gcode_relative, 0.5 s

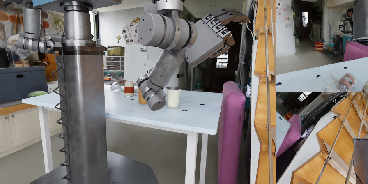R 251 -448 323, 94 -2 -35, 2 100 0, 162, tips -100 4 163, -213 -171 119, -192 -197 120, -52 -80 41, -35 -101 42. L 427 401 306, 90 16 -41, 37 -77 52, 168, tips -105 4 160, -203 186 113, -181 211 113, -47 84 39, -29 104 40. Camera -530 -624 281, 83 53 -19, 54 -84 -1

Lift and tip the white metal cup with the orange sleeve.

T1 M100 (little) 0.3 0.2 0.9
T2 G91 G1 X76.6 Y-42.5 Z-33.4 A-12.5 B10.5 C16.5 S168.0
